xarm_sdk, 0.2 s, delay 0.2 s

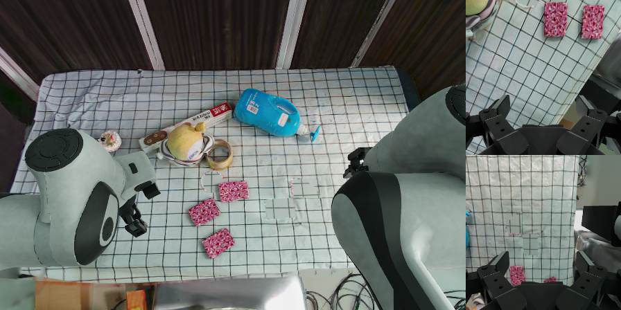R 332 -239 323, 3 -1 -100, -100 -5 -2, 85. L 327 226 221, 1 0 -100, -86 -51 -1, 85. Camera 170 0 872, 42 0 -91, 1 -100 0
right.set_servo_cartesian([332.4, -239.4, 322.9, -178.6, -0.9, -87.3])
right.set_gripper_position(849)
left.set_servo_cartesian([326.9, 226.0, 221.3, -179.7, -0.2, -59.6])
left.set_gripper_position(848)

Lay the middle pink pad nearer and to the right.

left.set_servo_cartesian([320.5, 226.0, 223.9, -180.0, -0.1, -59.8])
left.set_gripper_position(850)
